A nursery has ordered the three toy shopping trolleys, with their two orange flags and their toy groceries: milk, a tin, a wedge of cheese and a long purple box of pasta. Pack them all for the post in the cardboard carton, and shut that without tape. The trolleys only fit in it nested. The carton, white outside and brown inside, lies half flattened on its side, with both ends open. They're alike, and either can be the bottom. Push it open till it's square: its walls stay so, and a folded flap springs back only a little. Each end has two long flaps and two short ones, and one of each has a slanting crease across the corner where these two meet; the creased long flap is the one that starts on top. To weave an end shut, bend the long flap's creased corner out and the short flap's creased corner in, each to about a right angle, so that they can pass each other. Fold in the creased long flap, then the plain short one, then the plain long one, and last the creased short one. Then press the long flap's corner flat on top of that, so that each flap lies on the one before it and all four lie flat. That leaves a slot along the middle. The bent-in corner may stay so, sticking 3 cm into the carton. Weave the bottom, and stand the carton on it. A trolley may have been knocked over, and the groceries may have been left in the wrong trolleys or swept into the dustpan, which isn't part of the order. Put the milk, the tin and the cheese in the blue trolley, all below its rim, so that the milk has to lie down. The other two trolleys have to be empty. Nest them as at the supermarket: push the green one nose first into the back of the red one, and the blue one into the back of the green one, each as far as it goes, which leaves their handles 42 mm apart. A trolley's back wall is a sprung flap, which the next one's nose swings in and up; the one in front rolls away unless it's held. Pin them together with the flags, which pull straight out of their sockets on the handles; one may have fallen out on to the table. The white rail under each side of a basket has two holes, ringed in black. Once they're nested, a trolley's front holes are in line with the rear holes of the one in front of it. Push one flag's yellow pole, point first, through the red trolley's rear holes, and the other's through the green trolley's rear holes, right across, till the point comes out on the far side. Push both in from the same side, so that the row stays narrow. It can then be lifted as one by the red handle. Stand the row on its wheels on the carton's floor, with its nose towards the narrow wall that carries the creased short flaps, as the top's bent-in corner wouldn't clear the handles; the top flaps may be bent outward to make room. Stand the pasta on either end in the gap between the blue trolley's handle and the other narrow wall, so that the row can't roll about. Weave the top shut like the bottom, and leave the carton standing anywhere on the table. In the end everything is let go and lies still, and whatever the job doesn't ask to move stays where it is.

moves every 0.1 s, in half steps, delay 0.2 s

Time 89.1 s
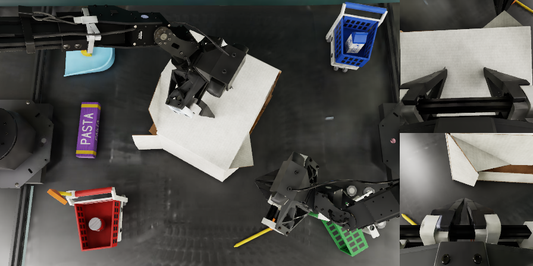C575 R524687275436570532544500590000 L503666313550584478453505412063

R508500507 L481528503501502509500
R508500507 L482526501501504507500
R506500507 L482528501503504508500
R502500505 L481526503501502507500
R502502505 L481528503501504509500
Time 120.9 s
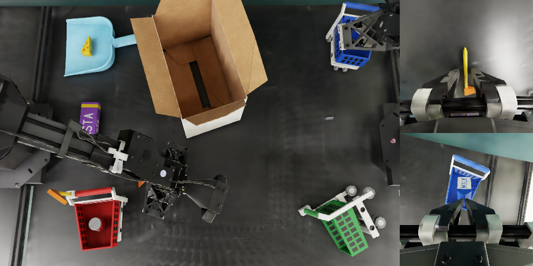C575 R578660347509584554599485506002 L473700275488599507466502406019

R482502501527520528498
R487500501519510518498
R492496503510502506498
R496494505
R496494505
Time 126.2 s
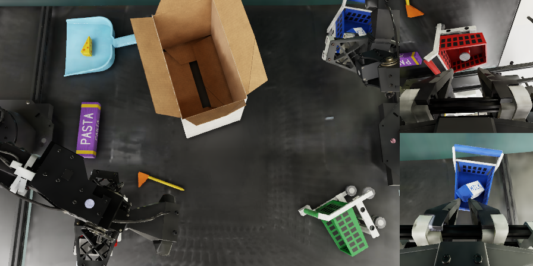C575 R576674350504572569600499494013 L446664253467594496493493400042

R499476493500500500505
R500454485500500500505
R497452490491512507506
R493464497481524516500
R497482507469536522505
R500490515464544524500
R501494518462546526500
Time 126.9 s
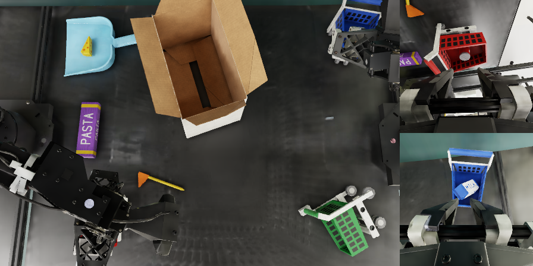C575 R578668349509579560599502483022 L446664253467594496493493400042

R500498517462548526500
R497498518462548526505
R497496518460546525505
R496496520462546526506
R496496520462548526500
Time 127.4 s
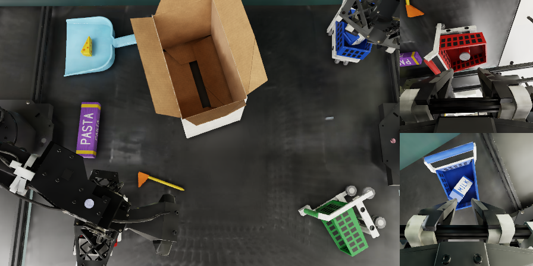C575 R581669352511595530586506449027 L446664253467594496493493400042

R496496520462548526500
R497496523462546526500
R497494523462546526505
R495494524464546526505
R493492519477530519500
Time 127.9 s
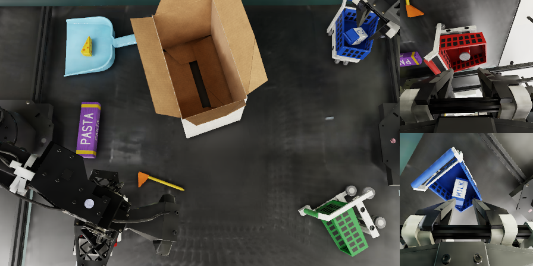C575 R582670354499600497561498421032 L446664253467594496493493400042

R490492513491514511500
R488492508498504506500
R488492508
R490492509
R490492509
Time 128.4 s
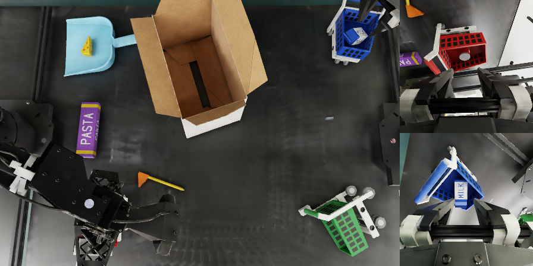C575 R583670356492599487551492414035 L446664253467594496493493400042

R493494506
R497496503
hold
hold
hold
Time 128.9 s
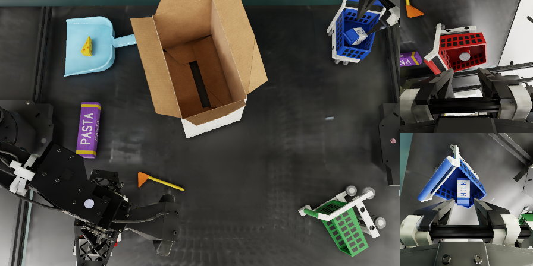C575 R582669357491599487551494414035 L446664253467594496493493400042

R494512500
R490524498
R491522496
R495524491
R497528486
R497524486
R498524484
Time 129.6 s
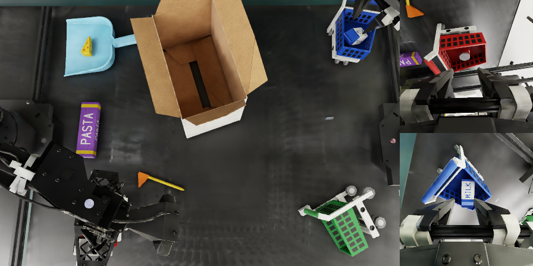C575 R580672358490599489550496414035 L446664253467594496493493400042

R500524485
R500524485
R498524484
R498524484
R498524484
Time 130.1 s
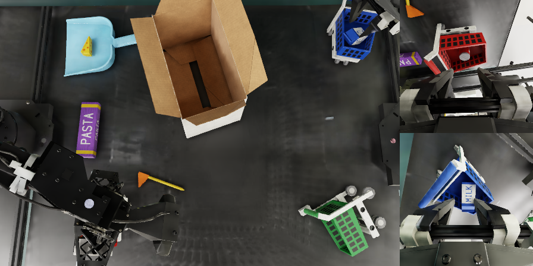C575 R580675358490599489550496413035 L446664253467594496493493400042

R500518485
R500514485
R502512486496498499491
R502510486498498499491
R500512485496498499494
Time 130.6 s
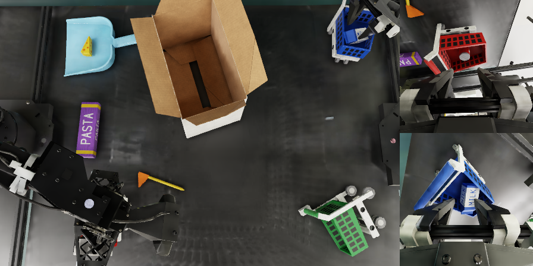C575 R580677358490599489550496413032 L446664253467594496493493400042

R502512486
R502512486
R502512486
R502512486497496497492
R502512486497496497492
R502512486496498499495
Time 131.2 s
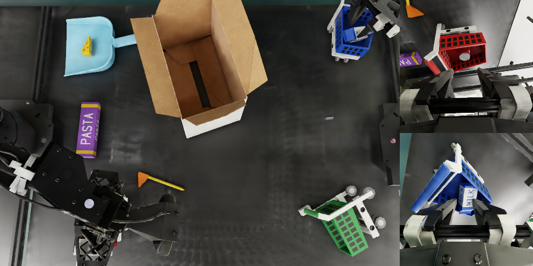C575 R580677358489599489550496413022 L446664253467594496493493400042

R500512485
R500512485
R502512486
R502512486
R502512486
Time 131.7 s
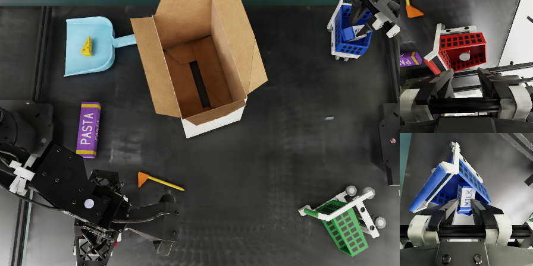C575 R580677357489599489550496413020 L446664253467594496493493400042

R502512486
R502512486
R502512486
R502512486
R502512486
R502512486
R502506486
R502498486
R502492486
R501484487
R499486493
R497490497
R497494497503498499518
R497494497503498499518
